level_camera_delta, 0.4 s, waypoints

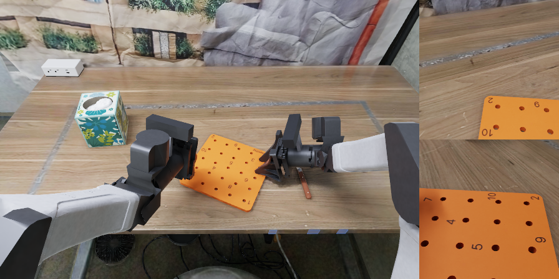R 138 593 465, -86 37 35, 37 -2 93, 42. L -60 514 433, 34 32 88, 93 1 -36, 31. Camera 611, -1 72 69, 100 1 0

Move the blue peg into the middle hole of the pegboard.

R503511492494501497501 L564489521492511503469
